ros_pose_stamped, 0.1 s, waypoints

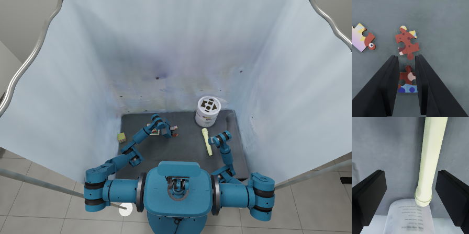R 425 -273 107, 26 5 -97, -20 98 0, 54. L 512 71 45, 6 -34 -94, -98 -18 0, 16. Camera -124 6 1382, 51 2 -86, 4 -100 0
right_pose: {position: {x: 0.4253, y: -0.2731, z: 0.1067}, orientation: {x: -0.098, y: 0.986, z: 0.012, w: 0.131}}
right_gripper: {position: 0.0539}
left_pose: {position: {x: 0.5123, y: 0.0706, z: 0.0448}, orientation: {x: 0.755, y: -0.632, z: 0.134, w: 0.113}}
left_gripper: {position: 0.0163}

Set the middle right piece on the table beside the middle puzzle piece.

right_pose: {position: {x: 0.4182, y: -0.2954, z: 0.1207}, orientation: {x: -0.103, y: 0.986, z: 0.015, w: 0.133}}
right_gripper: {position: 0.0542}
left_pose: {position: {x: 0.5118, y: 0.0700, z: 0.0432}, orientation: {x: 0.753, y: -0.634, z: 0.137, w: 0.115}}
left_gripper: {position: 0.0155}
